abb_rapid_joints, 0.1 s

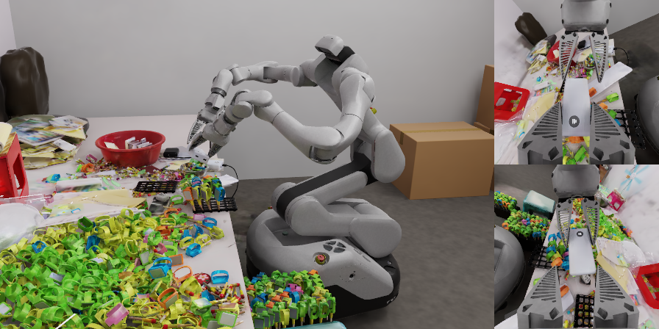R joints -47 -86 0 -131 35 -30 42, 512 -157 228, 47 54 -70, 87 -17 45, 92. L joints 1 42 49 -124 -2 46 -58, 535 -74 233, 32 -64 -70, -87 9 -48, 70. Camera 972 1692 839, -32 -88 -34, -94 34 0
T_ROB_R: MoveAbsJ [-46.7,-85.6,-0.4,-131.4,34.6,-30.3,42.0], vmax, fine, tool0;
T_ROB_R: g_MoveTo 92.3;
T_ROB_L: MoveAbsJ [1.0,42.2,48.5,-124.3,-1.8,46.0,-58.4], vmax, fine, tool0;
T_ROB_L: g_MoveTo 70.1;

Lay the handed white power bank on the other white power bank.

T_ROB_R: MoveAbsJ [-43.8,-81.2,-0.5,-131.7,29.9,-31.5,46.3], vmax, fine, tool0;
T_ROB_R: g_MoveTo 93.9;
T_ROB_L: MoveAbsJ [-0.8,42.1,50.4,-123.7,-2.8,45.6,-57.0], vmax, fine, tool0;
T_ROB_L: g_MoveTo 63.7;
